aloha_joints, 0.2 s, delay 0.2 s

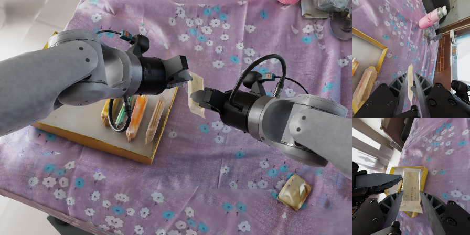R joints -12 -23 -17 -114 137 5 -13, 438 -92 148, 51 60 -62, -1 -72 -70, 33. L joints 16 -53 2 -94 -151 18 28, 466 -67 165, 27 -68 -68, 0 -70 71, 15. Camera 101 -4 859, 39 -5 -92, -3 -100 4
[0.285, -0.916, 0.034, -1.636, -2.632, 0.323, 0.490, 0.18, -0.214, -0.401, -0.305, -1.989, 2.395, 0.093, -0.233, 0.40]

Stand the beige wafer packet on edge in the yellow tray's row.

[0.294, -0.933, 0.043, -1.623, -2.618, 0.320, 0.482, 0.05, -0.214, -0.400, -0.304, -1.996, 2.395, 0.091, -0.224, 0.37]
